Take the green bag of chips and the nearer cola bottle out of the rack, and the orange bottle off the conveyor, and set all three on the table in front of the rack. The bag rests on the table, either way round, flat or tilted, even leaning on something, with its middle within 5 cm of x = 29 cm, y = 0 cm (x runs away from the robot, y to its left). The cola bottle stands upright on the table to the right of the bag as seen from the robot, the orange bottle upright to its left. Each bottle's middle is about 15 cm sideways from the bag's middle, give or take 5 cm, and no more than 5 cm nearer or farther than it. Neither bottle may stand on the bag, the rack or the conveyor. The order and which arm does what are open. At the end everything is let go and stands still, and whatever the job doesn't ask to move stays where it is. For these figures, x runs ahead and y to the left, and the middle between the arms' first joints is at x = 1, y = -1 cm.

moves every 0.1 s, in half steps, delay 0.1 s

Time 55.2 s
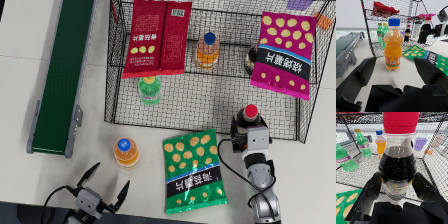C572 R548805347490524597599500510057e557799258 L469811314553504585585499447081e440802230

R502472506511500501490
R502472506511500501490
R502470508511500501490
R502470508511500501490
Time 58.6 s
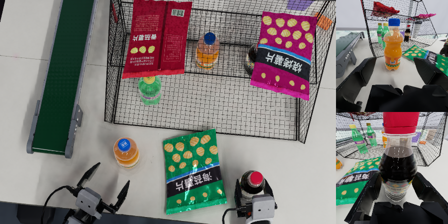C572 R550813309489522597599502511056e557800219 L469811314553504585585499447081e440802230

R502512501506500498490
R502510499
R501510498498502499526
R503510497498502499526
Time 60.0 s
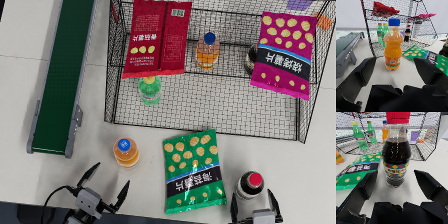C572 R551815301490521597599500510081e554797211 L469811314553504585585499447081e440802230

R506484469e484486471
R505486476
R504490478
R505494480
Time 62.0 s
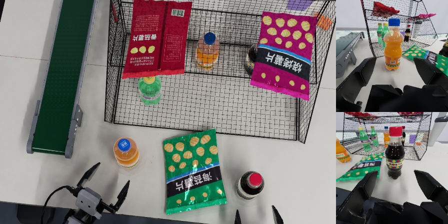C572 R552811291489518598599500511081e550791202 L469811314553504585585499447081e440802230

R503504495
R501504496
R503504497
R503504497
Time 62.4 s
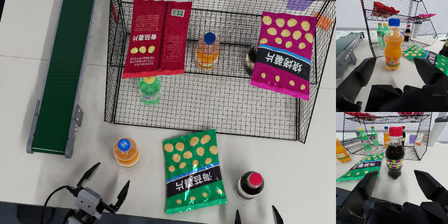C572 R552811291489518598599500511081e550791202 L469811314553504585585499447081e440802230

R503504495
R503504495
R503504495
R503504495
R503504497
R501504496
R503504495
R503504495
R503504495
R503504495
R503504497
R503504497
R503504495
R503504495
R503504495
R503504497
R503504495
R503504495
R503504495
done
